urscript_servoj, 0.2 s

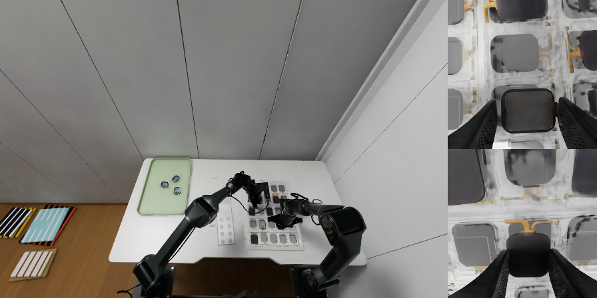R joints 13 106 -38 -3 29 19, 238 -251 20, -1 0 -100, -3 -100 0, 33. L joints -42 156 -132 -26 53 61, 379 -155 22, -1 -50 -86, -100 2 0, 48. Camera -78 52 977, 65 0 -76, 1 -100 1
servoj([0.2336, 1.8448, -0.6648, -0.0539, 0.5137, 0.3275]) # right
rq_move(170) # right
servoj([-0.7287, 2.7154, -2.3054, -0.4618, 0.9232, 1.0710]) # left
rq_move(133) # left

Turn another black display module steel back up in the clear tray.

rq_move(187) # right
servoj([-0.7276, 2.6897, -2.3052, -0.4538, 0.9484, 1.0525]) # left
rq_move(136) # left
